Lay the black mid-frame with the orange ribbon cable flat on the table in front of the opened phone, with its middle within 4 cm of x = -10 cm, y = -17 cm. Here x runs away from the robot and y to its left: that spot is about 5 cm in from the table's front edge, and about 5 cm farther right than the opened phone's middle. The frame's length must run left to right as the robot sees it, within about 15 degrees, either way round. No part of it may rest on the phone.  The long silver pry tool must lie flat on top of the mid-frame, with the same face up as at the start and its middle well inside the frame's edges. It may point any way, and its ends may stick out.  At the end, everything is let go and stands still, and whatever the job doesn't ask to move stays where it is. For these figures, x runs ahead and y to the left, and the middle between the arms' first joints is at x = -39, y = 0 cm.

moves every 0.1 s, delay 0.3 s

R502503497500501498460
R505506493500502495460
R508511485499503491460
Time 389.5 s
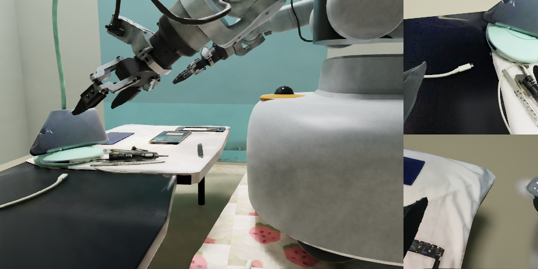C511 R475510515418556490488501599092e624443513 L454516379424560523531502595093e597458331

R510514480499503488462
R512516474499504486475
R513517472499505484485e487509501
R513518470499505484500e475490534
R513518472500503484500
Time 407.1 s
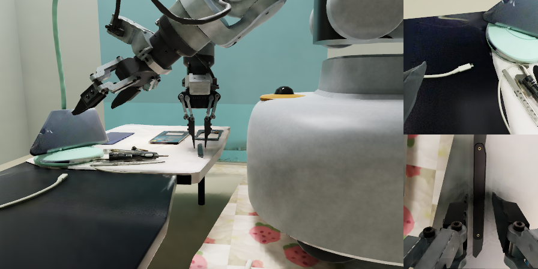C511 R499542423501598482400501497022e494397494 L454516379424560523531502595093e597458331

R502501500
hold
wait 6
R501501500500501500479
R501501500500501500479
R501500500500501500486
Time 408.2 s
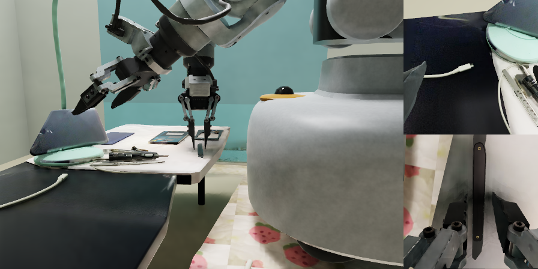C511 R498542423501598482400501497022e494398494 L454516379424560523531502595093e597458331

R501500500500500500491
R501496500500500500491
R501493500500500500491
R499487501
R498483500
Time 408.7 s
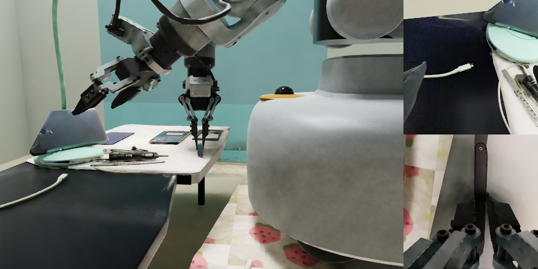C511 R499543423501598482400500498011e494398494 L454516379424560523531502595093e597458331

R498485501
R499489502
R499493502
R499496500
R499498499
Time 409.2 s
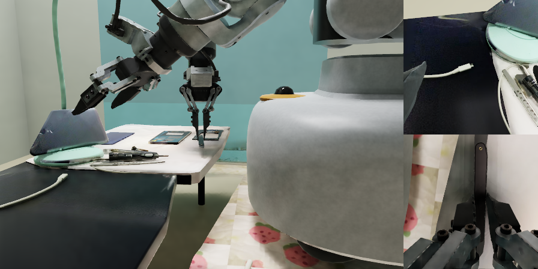C511 R499537424501598482400500497011e494394496 L454516379424560523531502595093e597458331

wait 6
R501500508500501500491
R502500515500502500491
R503500527500504500491
R505500534500504500491
R504501530500503500491
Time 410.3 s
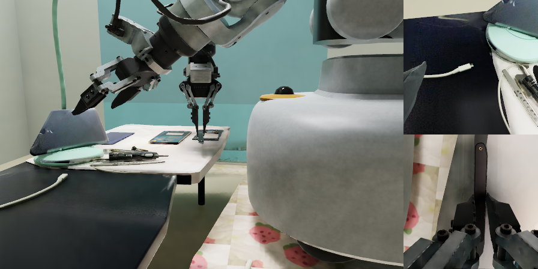C511 R499536425501598481400500498011e494393497 L454516379424560523531502595093e597458331

R505500529500504500491
R505500533500504500491
R505500538501504500491e510487519
R505500537501505500491e510487517
R505500538500505500491
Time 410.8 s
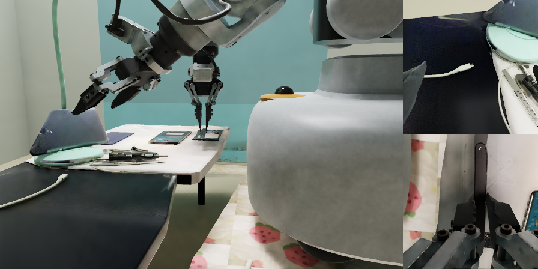C511 R501536440499598481400500506011e500389509 L454516379424560523531502595093e597458331

R506500537500504499491
R504500523
R502503517500502500491
R503505517
R503507521
